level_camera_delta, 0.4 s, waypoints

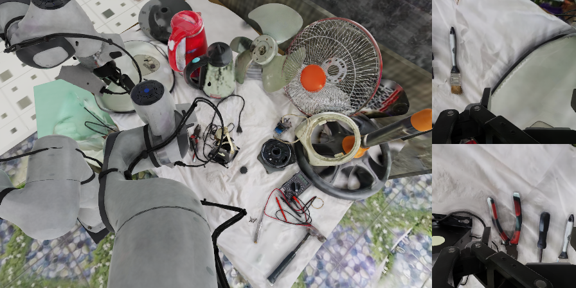R -142 718 230, 0 100 -1, -91 0 42, 88. L -345 667 422, 0 100 0, -91 0 42, 88. Camera 875, 0 95 30, 100 0 0

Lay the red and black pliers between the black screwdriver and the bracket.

R500496498500501500499 L500501500500500501500
